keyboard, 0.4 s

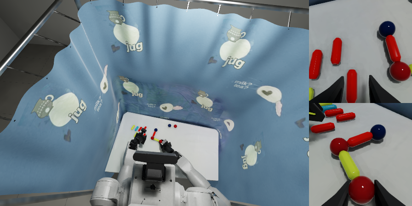R 94 1377 356, -55 45 71, 79 0 62, 33. L -62 1349 412, 39 70 60, 84 -1 -54, 34. Camera 1400, 2 87 49, 100 -2 0

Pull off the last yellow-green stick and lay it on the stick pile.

R> d5 r23 w15 k9 q11 l8 x6 L> d31 r8 s3 k1 e7 l2
